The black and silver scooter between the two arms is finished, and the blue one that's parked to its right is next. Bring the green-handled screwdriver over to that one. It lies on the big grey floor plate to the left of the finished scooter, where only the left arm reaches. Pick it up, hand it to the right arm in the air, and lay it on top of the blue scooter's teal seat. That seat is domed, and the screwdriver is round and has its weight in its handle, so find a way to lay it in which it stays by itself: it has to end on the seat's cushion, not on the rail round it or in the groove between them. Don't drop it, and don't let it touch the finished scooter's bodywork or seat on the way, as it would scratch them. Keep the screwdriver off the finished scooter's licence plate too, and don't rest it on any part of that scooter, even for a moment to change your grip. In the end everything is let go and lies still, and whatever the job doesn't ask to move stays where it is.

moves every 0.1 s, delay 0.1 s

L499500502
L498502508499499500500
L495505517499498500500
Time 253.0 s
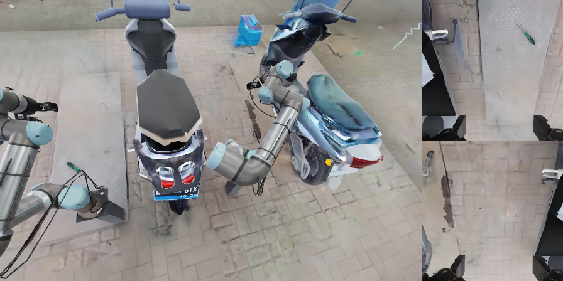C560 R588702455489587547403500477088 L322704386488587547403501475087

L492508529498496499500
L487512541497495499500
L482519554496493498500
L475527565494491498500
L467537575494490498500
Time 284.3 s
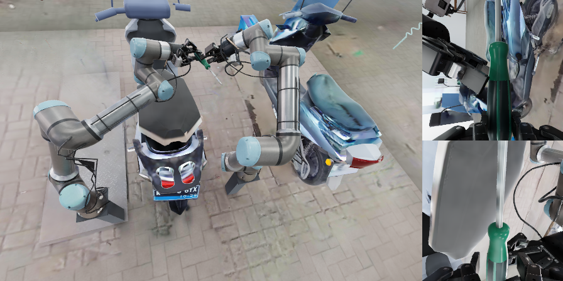C560 R506655447424564513437433461052 L500656458582534547470594483033

R496504501
R496504501
R496503501
R497503501
R497504501
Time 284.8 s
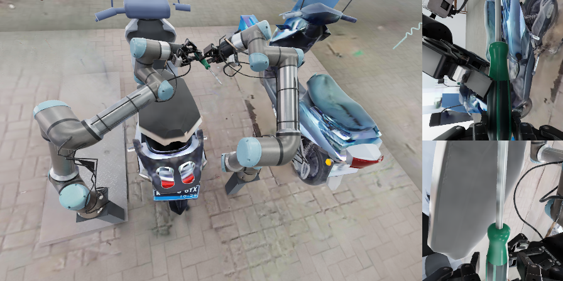C560 R504656447424564513437433461052 L500656458582534547470594483033

R497504501
R497504501
R497504501
R497503501
R497503501
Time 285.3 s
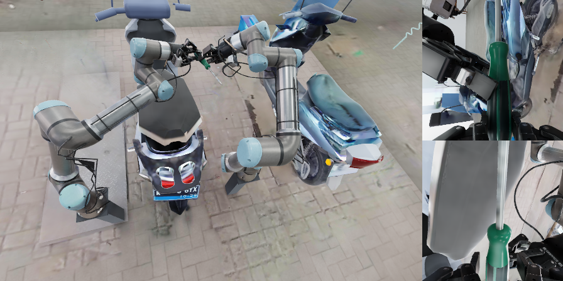C560 R503657447424564513437433461052 L500656458582534547470594483033

R497503501
R498503500
R498502500499500500460
R499502500499500500460
R499501500500500500460
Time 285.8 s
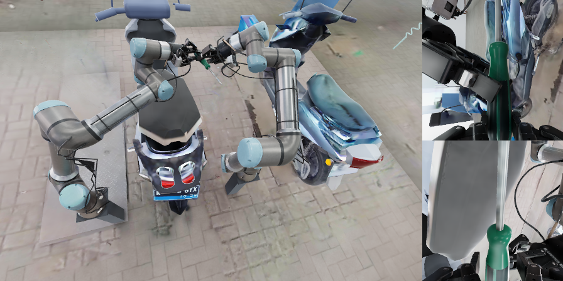C560 R503657447424564513437433461052 L500656458582534547470594483033

hold
R500501500500500500461
R500500500500500500468
R500500500500500500468
R500500500500500500468
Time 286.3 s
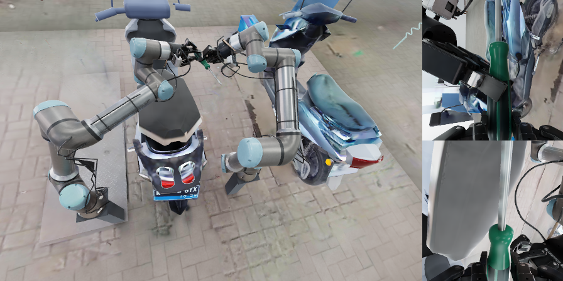C560 R503658447424564513437433461032 L500656458582534547470594483033

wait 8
L500501500500500500540
L500500500500500500540
L499500499500500500540
L499500499500500500540
L493498497500500500540
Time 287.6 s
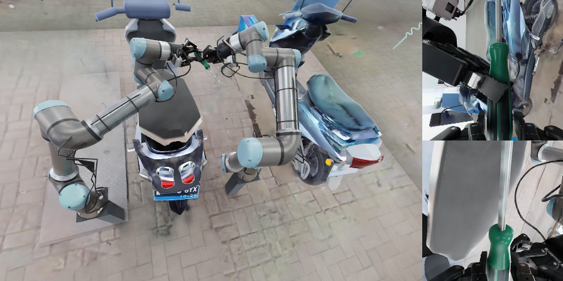C560 R503658447424564513437433461032 L500656458582534546470594483064

L489496495500500500531
L485494493500500500516
L483493493500499500514
L483493493500499500506
L484494494
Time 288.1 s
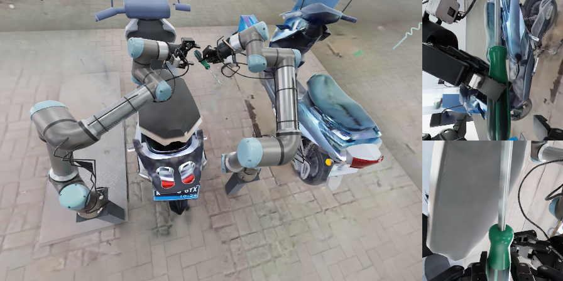C560 R503658447424564513437433461032 L497655455582534546470594483087

L485494494
L488496496
L488492497
L489487497
L488483497
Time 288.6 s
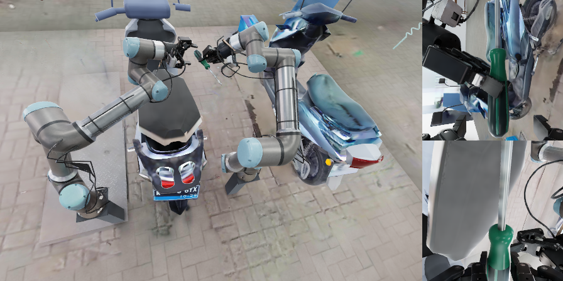C560 R503658447424564513437433461032 L494653454582534547470594483087

L488480496
L489479496
L491484498
L493489499
L495493500
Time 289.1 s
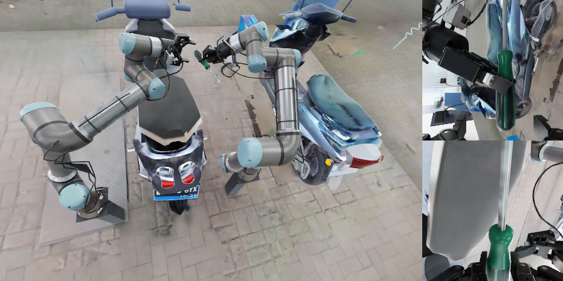C560 R503658447424564513437433461032 L491649453582534546470594483087

L496495500
L497497501
L497497501
L497498501
L498499501
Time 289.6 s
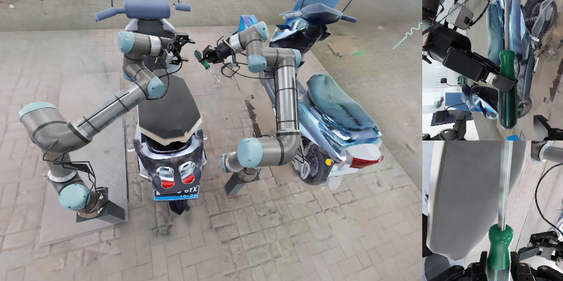C560 R503658447424564513437433461032 L491648453582534547470594483087

L498499501
L498499501
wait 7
R503501506
R514502522501503498490
R533505548502507496490
R558507579503513493490
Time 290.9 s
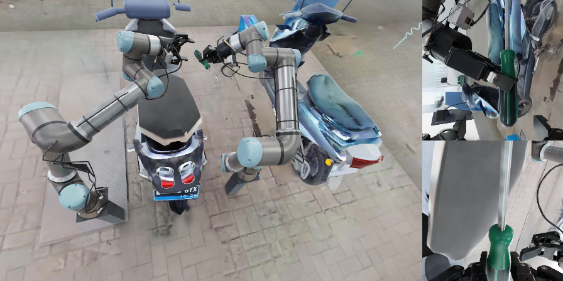C560 R506658452425565515435434462032 L490647453581534547470594483087

R589511608505518490490
R578510592504516492490
R607513608505520490490
R584510580503515492490
R621515597503519489490
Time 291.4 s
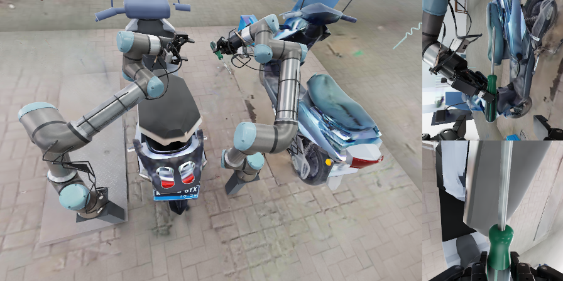C560 R531661481436570530424442472032 L490647453581534547470594483087

R597512573502515491490
R642518589502520488490
R614515567502516491490
R588511549501512493490
R631517557501517490490
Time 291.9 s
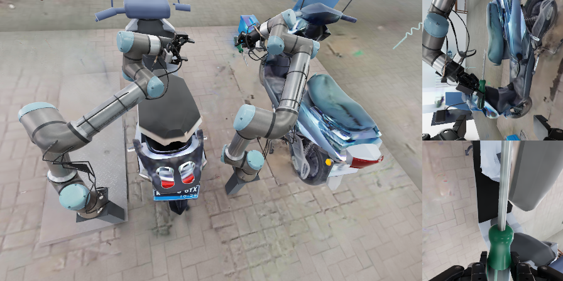C560 R561666502448575540415450484032 L490647453581534547470594483087

R605514543501514492490
R669523554500521488490
R638519540500517490490
R608515528500513492490
R655522524498518489490
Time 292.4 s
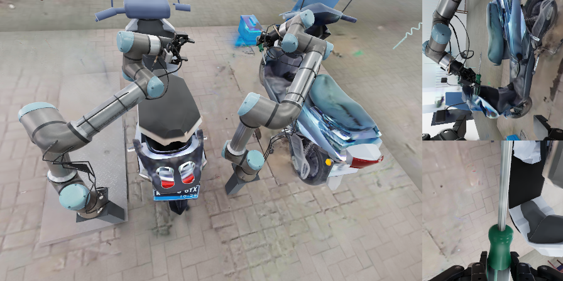C560 R599671516463579548409458498032 L490647453581534547470594483087

R624518516498514492490
R600514512499511493490
R654523503497517490490
R624519500498513492490
R602515498498511494490
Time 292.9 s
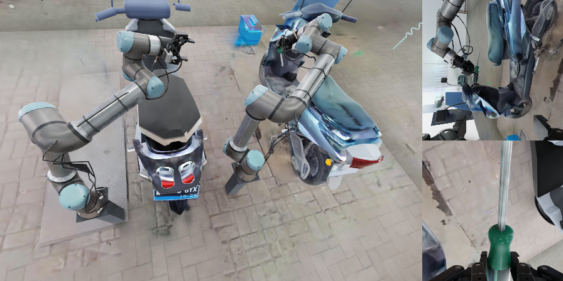C560 R636676521477583551407467513032 L490647453581534547470594483087

R654525483496517491490
R623520483497513493490
R601517485497511494490
R648526463495516492490
R619521468496513493490
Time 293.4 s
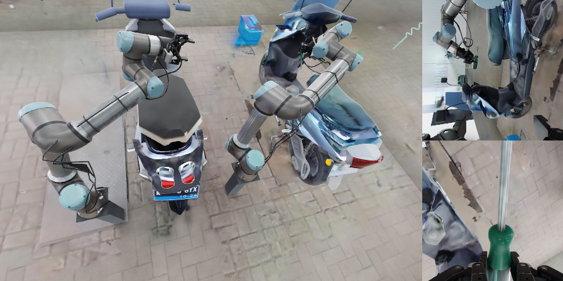C560 R676683516492586550407475528032 L490647453581534547470594483087

R596517472497511495490
R639526447495516493490
R610521455496512494490
R658532423493518492490
R625526435494514493490
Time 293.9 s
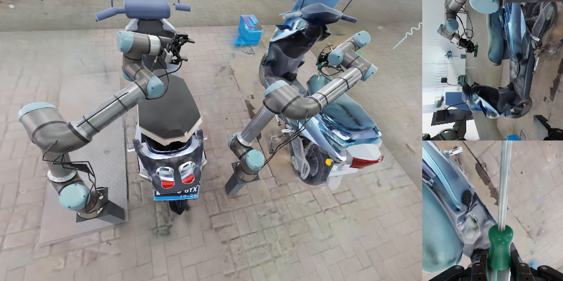C560 R714690503505588546411483542032 L490647453581534547470594483087

R595520448495511495490
R616527424493514494490
R589520439495511496490
R618529409493515495490
R592523426494512496490
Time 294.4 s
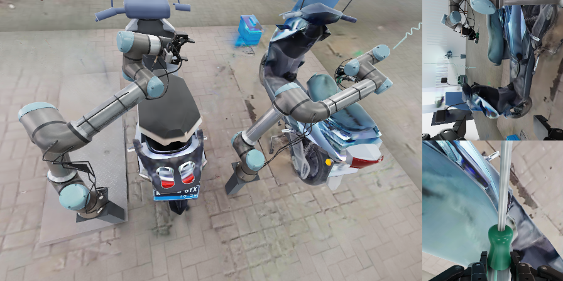C560 R743697486514590540416490553032 L490647453581534547470594483087

R605528405493514495490
R578521426495510497490
R582524415494511497490
R575523416494511497490
R563520427495509497490
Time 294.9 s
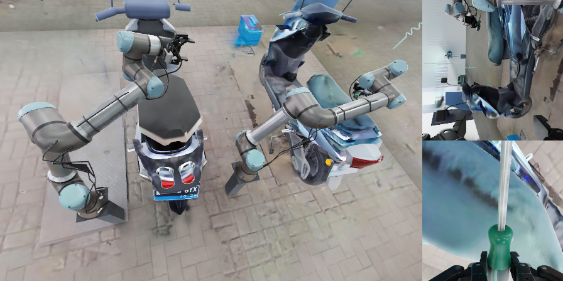C560 R769704461522592532423496563032 L490647453581534547470594483087

R545514446496507498490
R528509466498504499490
R515504481
R508502490
R504501495
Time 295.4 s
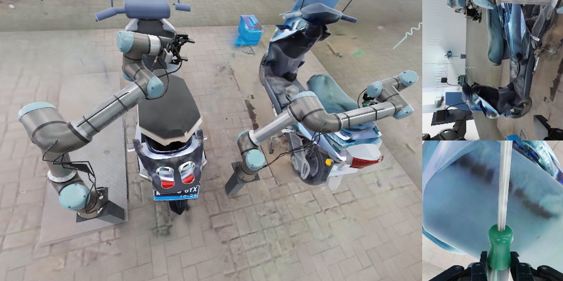C560 R780707449525592528426500568032 L490647453581534547470594483087

R503501497
R502501498
R501501499
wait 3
R503506499
R506511498
R508515497
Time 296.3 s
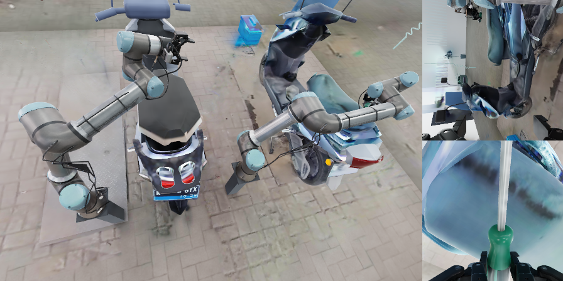C560 R781708448525592528426500568032 L490647453581534547470594483087

R509518497
R509518497
R509518498
R508516498
R507515498
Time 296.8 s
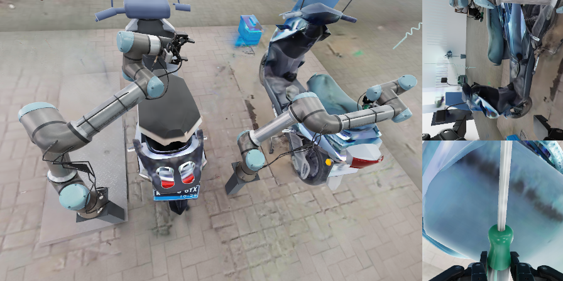C560 R783713447525592528426500568032 L490647453581534547470594483087

R507514498
R506513498
R505511498
R504509499
R503508499
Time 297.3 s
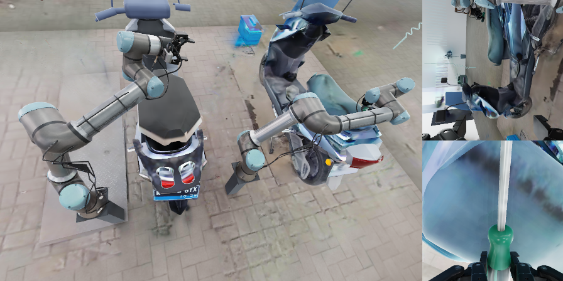C560 R785717447525592528426500568032 L490647453581534547470594483087

R502508500
R501508500
R501508500
R501507500
R501506500
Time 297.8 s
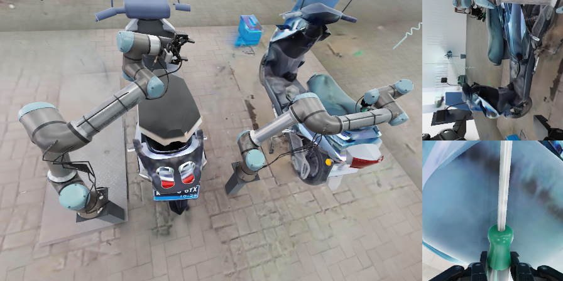C560 R786719447525593528426499568032 L490647453581534547470594483087

R500505500
R500504499
R500504499
R500503499
R500502499
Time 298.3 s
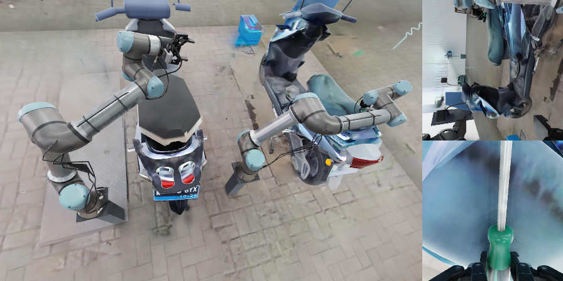C560 R786721447525593528426499568032 L490647453581534547470594483087

R500502500
R500502500
R500502500
R500502500
R500502500
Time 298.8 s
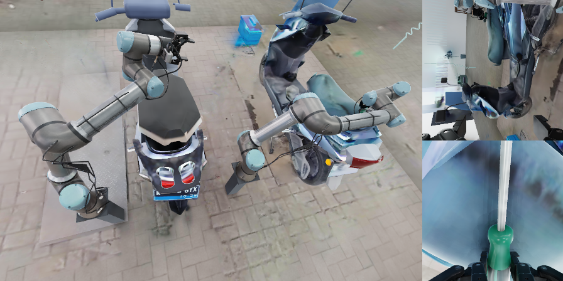C560 R786723447525593528426499568032 L490647453581534547470594483087

hold
R500500500500501499536
R499499500500501499536
R499499500500501499536
R499498500500500500536
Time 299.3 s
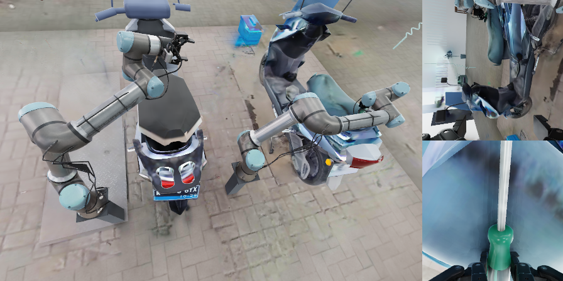C560 R786723447526592528427500568039 L490647453581534547470594483087

R499498500500500500529
R499498500500500500515
hold
hold
hold
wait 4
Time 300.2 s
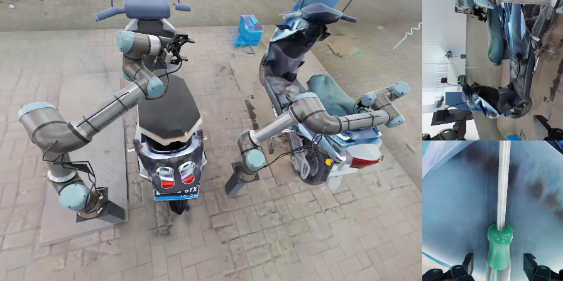C560 R786723447526592528427500568068 L490647453581534547470594483087

hold
hold
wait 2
R500495500500500500520
R499489499500500500520
R499483498500500500520
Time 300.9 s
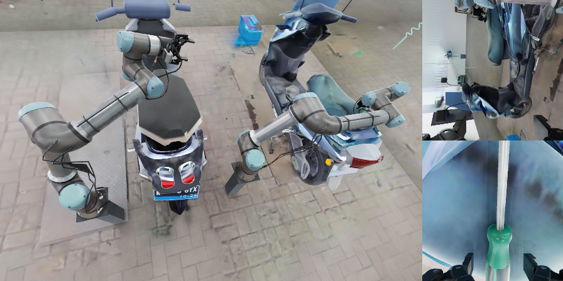C560 R785722447526592528427500568068 L490647453581534547470594483087

R498479498500500500520
R498477497500500500507
R498477496
R498477496
R498481496
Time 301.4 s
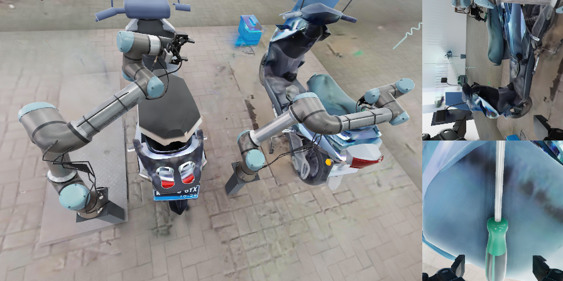C560 R785715446526592528427500568088 L490647453581534547470594483087

R498481496
R498481497
R498479496
R498478496
R498478496
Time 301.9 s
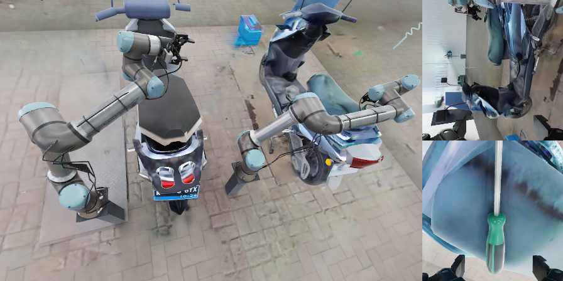C560 R784708445526592528427500568088 L490647453581534547470594483087

R499478496
R499478496
R499482497
R500488497
R500494498
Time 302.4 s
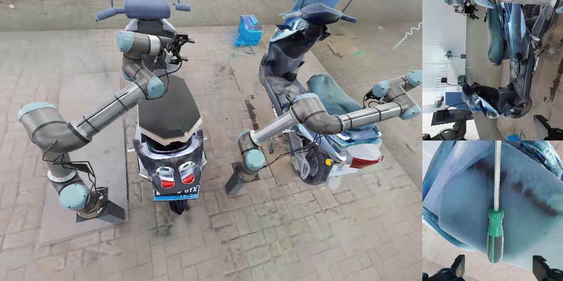C560 R783701444526592528427500568088 L490647453581534547470594483087

R501498499
hold
R501502499
R501502499
R501502499
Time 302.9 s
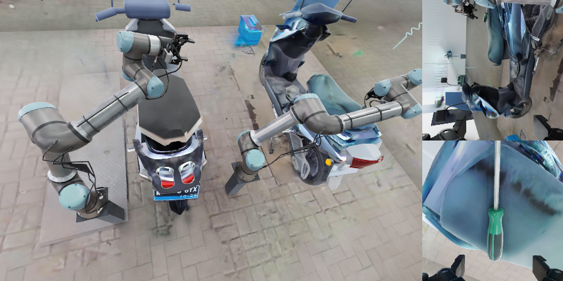C560 R783701444526592528427500568088 L490647453581534547470594483087

R501502499
R501502499
R501502499
R501502499
R501502499
R501502499
R501502500
R501502500
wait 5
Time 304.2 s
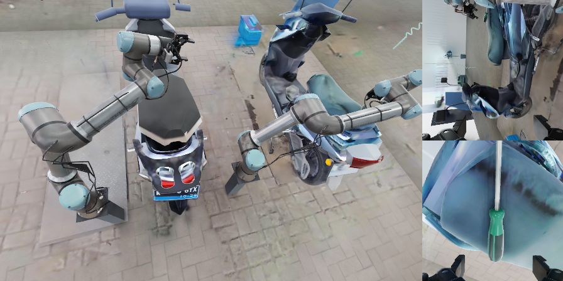C560 R783701444526592528427500568088 L490647453581534547470594483087

hold
hold
hold
hold
hold
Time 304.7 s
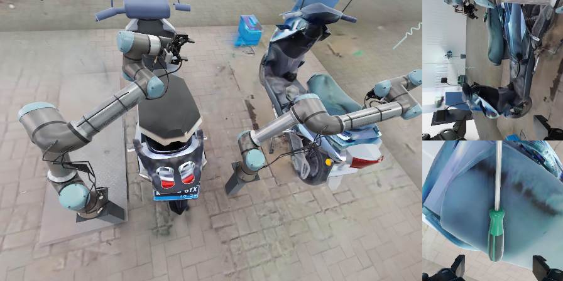C560 R783701444526592528427500568088 L490647453581534547470594483087

hold
hold
hold
hold
hold
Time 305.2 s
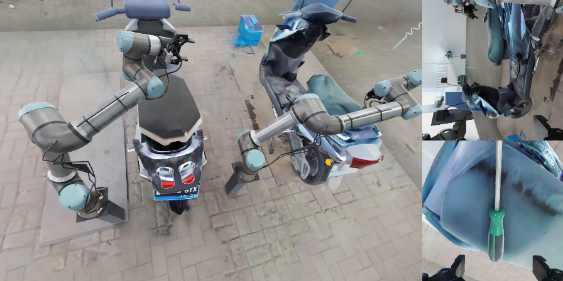C560 R783701444526592528427500568088 L490647453581534547470594483087

done
